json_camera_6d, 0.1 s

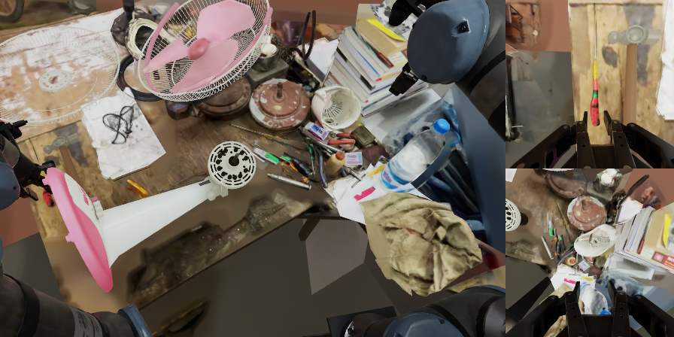R 302 -176 609, -4 28 96, 65 -72 23, 53. L -519 58 743, -11 45 89, 84 -43 32, 32. Camera 746, 7 -51 -86
{"right": {"position": [0.302, -0.176, 0.609], "rotation": [-0.759, -0.633, 0.153, 0.650, -0.723, 0.235], "gripper": 0.053}, "left": {"position": [-0.519, 0.058, 0.743], "rotation": [-0.528, -0.781, 0.334, 0.842, -0.431, 0.323], "gripper": 0.032}}

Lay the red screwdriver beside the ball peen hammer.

{"right": {"position": [0.302, -0.176, 0.609], "rotation": [-0.758, -0.634, 0.153, 0.651, -0.722, 0.234], "gripper": 0.052}, "left": {"position": [-0.514, 0.014, 0.669], "rotation": [-0.528, -0.781, 0.334, 0.842, -0.432, 0.323], "gripper": 0.032}}
